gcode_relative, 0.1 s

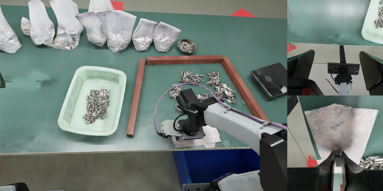R 215 -270 18, -3 -2 -100, 100 5 -3, 12. L 271 356 317, 46 2 -89, 1 -100 -1, 87. Camera 2 3 736, 48 -10 -87, -5 -99 9

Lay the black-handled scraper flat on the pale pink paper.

T1 G91 G1 X0.0 Y0.0 Z0.0 A0.0 B0.0 C0.0 S0.0
